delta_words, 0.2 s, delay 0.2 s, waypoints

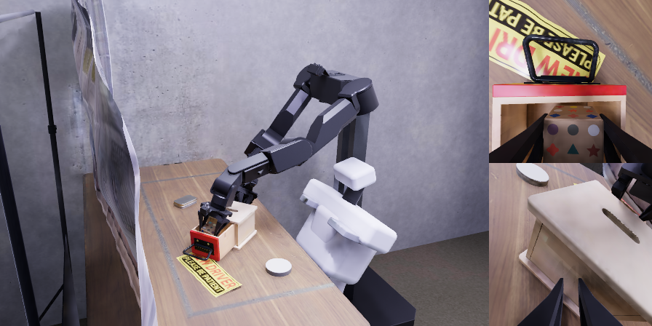R -15 772 1566, -12 45 -89, -89 -45 -11, 15. L -126 757 1375, -35 92 -20, -86 -22 47, 54. Camera 841, 0 34 94, 100 0 0

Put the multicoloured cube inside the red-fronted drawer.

R right 1 down 1 tipaway 0 close 1 L right 4 down 5 tipaway 0 open 8
